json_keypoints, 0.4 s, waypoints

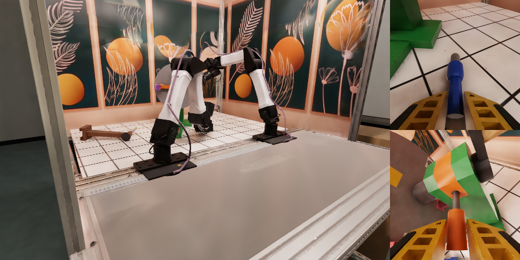R 471 -126 250, 28 85 -45, 71 -49 -50, 21. L 276 -68 23, 79 -47 -39, -51 -86 1, 16. Camera -667 608 328, 80 -54 -26, -55 -83 0
{"right": {"points": [438.2, -227.9, 303.6, 457.0, -115.8, 260.2, 486.0, -136.0, 239.8]}, "left": {"points": [181.4, -12.0, 70.4, 267.2, -84.0, 23.7, 285.5, -52.7, 23.2]}}

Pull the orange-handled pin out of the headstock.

{"right": {"points": [424.1, -249.2, 302.1, 447.1, -139.4, 257.0, 467.7, -153.5, 242.4]}, "left": {"points": [181.2, -11.9, 70.5, 270.6, -77.7, 23.6, 281.5, -59.2, 23.3]}}
